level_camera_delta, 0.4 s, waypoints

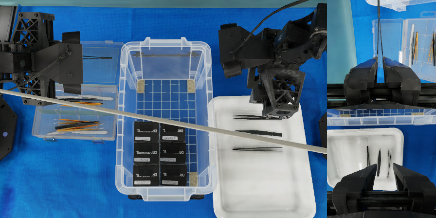R 165 565 210, -21 97 -8, 1 9 100, 27. L -192 545 274, 30 85 44, -4 47 -88, 8. Camera 766, -1 95 30, 100 1 0

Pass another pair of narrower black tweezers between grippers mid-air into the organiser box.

R562580440509498499500 L452565489443498500492
